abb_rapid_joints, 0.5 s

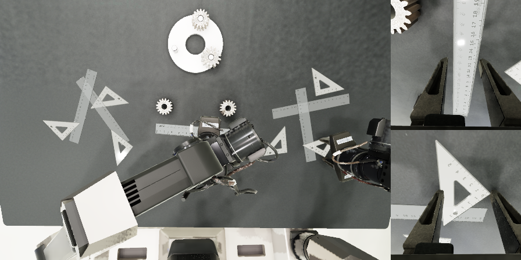R joints -11 82 -46 26 4 63, 243 -355 12, 1 0 -100, -95 -31 0, 54. L joints -63 129 -125 63 24 38, 286 -34 40, 9 -8 -99, -99 6 -9, 38. Camera 380 -3 563, -16 1 -99, 1 -100 -1
T_ROB_R: MoveAbsJ [-11.2,81.7,-46.3,26.5,3.8,62.7], vmax, fine, tool0;
T_ROB_R: g_MoveTo 53.7;
T_ROB_L: MoveAbsJ [-62.7,129.3,-125.1,62.6,23.9,38.1], vmax, fine, tool0;
T_ROB_L: g_MoveTo 37.5;

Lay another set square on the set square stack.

T_ROB_R: MoveAbsJ [-11.9,78.3,-51.3,35.5,4.0,62.0], vmax, fine, tool0;
T_ROB_R: g_MoveTo 40.4;
T_ROB_L: MoveAbsJ [-60.4,118.7,-112.3,61.9,24.9,13.2], vmax, fine, tool0;
T_ROB_L: g_MoveTo 68.0;
